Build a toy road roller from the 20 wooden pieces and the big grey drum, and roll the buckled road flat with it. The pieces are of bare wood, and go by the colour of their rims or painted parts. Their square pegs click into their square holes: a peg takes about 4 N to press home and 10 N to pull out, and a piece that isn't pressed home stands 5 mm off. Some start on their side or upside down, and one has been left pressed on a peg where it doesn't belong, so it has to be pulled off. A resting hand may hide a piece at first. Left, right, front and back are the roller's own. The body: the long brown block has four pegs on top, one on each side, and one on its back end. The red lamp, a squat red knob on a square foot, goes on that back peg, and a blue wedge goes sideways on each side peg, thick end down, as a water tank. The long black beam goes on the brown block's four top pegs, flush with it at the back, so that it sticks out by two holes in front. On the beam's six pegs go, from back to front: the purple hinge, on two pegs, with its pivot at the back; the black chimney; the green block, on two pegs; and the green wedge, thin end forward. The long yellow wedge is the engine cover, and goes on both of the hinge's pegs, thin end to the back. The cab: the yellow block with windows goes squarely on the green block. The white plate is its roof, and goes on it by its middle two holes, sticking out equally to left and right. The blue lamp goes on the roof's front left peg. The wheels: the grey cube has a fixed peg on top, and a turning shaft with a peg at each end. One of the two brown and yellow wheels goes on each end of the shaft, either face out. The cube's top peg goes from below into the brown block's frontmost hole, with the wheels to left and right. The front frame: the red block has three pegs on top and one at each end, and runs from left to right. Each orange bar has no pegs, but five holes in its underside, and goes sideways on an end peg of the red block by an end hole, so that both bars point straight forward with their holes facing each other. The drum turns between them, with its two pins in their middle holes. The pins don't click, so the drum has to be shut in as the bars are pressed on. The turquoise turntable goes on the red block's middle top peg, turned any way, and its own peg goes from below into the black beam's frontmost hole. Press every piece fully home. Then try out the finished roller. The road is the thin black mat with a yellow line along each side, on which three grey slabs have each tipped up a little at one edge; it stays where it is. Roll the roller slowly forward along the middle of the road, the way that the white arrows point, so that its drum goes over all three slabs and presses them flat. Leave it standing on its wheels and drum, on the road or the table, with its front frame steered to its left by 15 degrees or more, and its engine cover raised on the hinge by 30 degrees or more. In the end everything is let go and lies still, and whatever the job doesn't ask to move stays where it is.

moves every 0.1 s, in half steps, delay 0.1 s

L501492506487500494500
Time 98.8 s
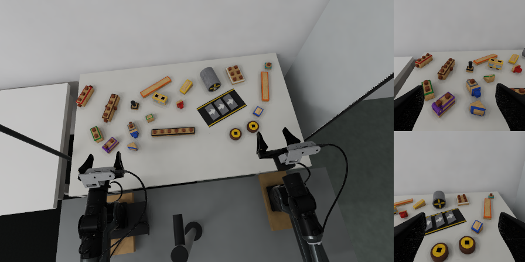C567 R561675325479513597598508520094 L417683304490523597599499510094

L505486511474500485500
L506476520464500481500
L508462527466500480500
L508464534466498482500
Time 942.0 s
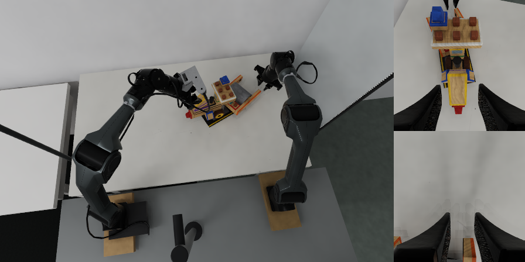C567 R572719398497600505569506428033 L496674359555581522539499408049

L500496500
hold
hold
hold
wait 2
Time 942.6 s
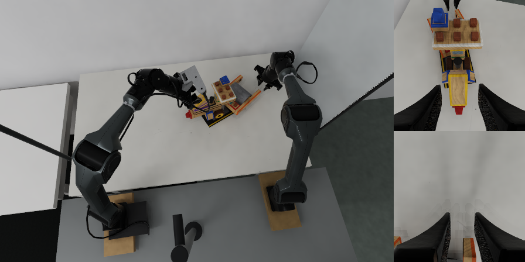C567 R572719398497600505569506428033 L496674359555580523540499408049

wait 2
L508520506
L512534510
L514542512
L518550509
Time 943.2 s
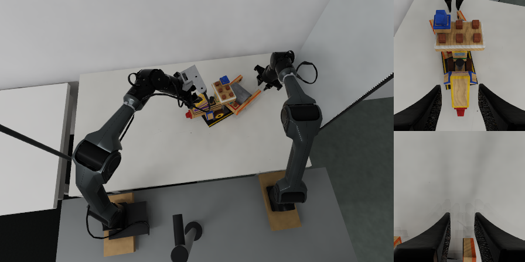C567 R572719398497600505569506428033 L496675360555580525541501409049

L518548505
L518542502
L517536499
L514528500
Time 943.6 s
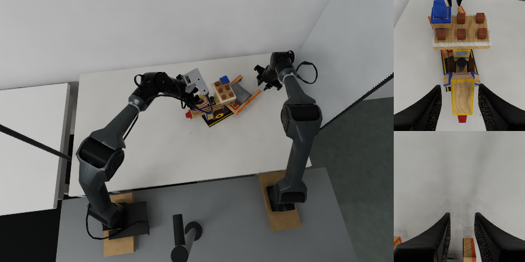C567 R572718398497600505569506428033 L498680361555580525540500409049

L513528499
L513528499
L513530499
L511526498
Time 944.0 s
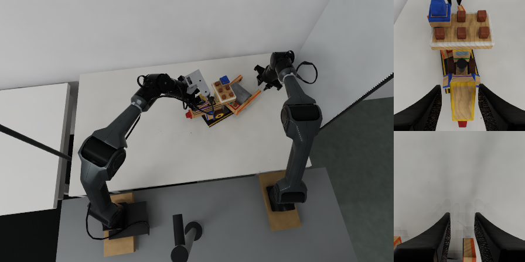C567 R572718398497600505569506428033 L499683362555580525540501409049

L509522497
L509518497
L508516496
L508516496
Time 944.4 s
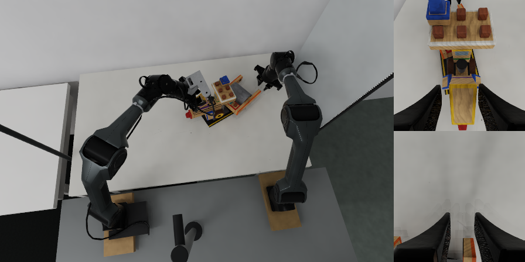C567 R572718398497600505569506428033 L500684362555580525540500409049

L507514497
L505514496
L505512496497502501460
L502506497499502502460
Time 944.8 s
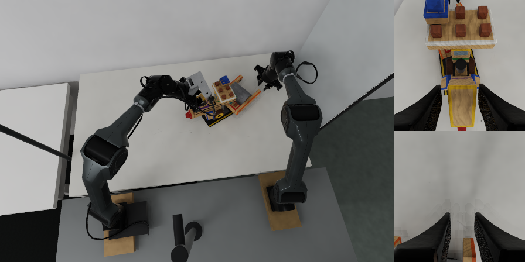C567 R572718398497600505569506428033 L500685362555580524540500408042

L501504498500502500466
L501502498500500500471
L501502498500500500471
L499502497499500502471
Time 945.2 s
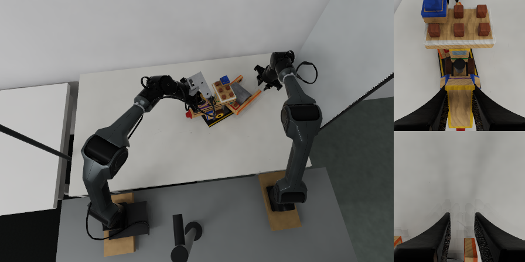C567 R572718398497600505569506428033 L501686362555580523539500408030

hold
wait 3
L496502499502500494490
L493504500505500489490
L490500501507500486490
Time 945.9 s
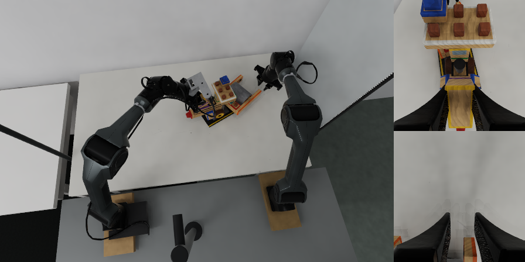C567 R572718398497600505569506428033 L500686362556579524540500408030

L491496499508500484490
L491492499509500482490
L491488499510502481490
L493484500509502479490
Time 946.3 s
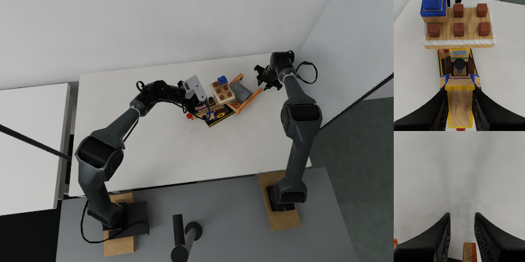C567 R572718398497600505569506428033 L499688361562574527540499408030

L493482500509502479490
L494482498510502478490
L492484497510502478490
L492484497509502479490
